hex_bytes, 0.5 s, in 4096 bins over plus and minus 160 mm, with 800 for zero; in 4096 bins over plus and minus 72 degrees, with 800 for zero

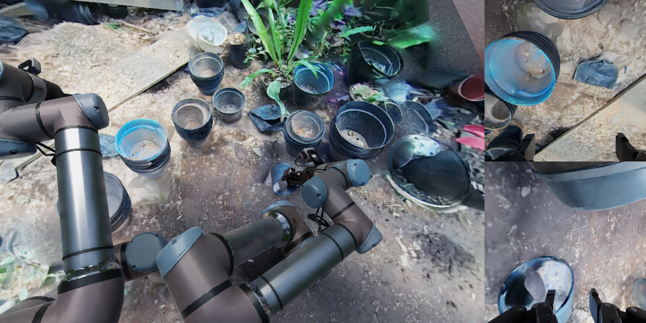R 191 927 410, -45 84 30, -84 -51 17, 41. L -469 645 515, 3 88 47, -100 2 3, 87. Camera 1088, 2 89 46, 100 -2 0

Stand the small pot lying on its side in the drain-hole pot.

80881592B7FF8038038A8800800800800800800012
